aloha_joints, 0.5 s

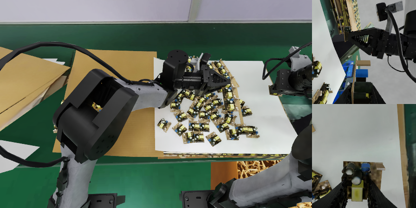R joints -39 105 91 -60 -7 -26, 333 -449 91, 30 -9 -95, -22 -98 2, 23. L joints -40 128 79 46 54 -79, 341 -256 126, -8 -100 -2, -15 -1 99, 16. Camera 45 -18 523, 49 -2 -87, -3 -100 1
[-0.699, 2.229, 1.387, 0.802, 0.945, -1.383, 0.17, -0.680, 1.827, 1.594, -1.042, -0.121, -0.446, 0.24]

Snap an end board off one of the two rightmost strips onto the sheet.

[-0.700, 2.226, 1.385, 0.813, 0.947, -1.384, 0.00, -0.693, 2.025, 1.763, -1.061, -0.061, -0.445, 0.00]
